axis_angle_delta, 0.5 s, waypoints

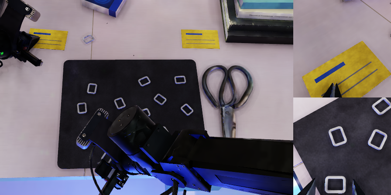R 229 22 21, 31 49 -82, 85 -53 0, 39. L 515 193 12, 60 -49 -63, -64 -77 -1, 0. Camera 4 -7 703, 46 -7 -89, -4 -100 5

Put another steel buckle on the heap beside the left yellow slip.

right position: -0.2 -0.3 -1.1; rotation: -0.80 0.59 0.02 0.6; gripper: 4.0
left position: -0.5 0.3 -0.9; rotation: 0.27 0.87 0.42 2.3
